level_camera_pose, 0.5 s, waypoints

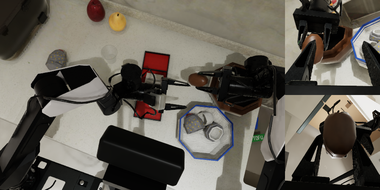R 188 602 220, -97 14 18, -5 62 -78, 40. L 137 603 172, 100 1 -9, -9 52 -85, 65. Camera 781, 1 96 28, 100 -1 0
R547650305403514518495562422040 L534651293600501491491552415065

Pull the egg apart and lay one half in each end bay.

R547651305403515518495562422037 L534656308598490485494560421064
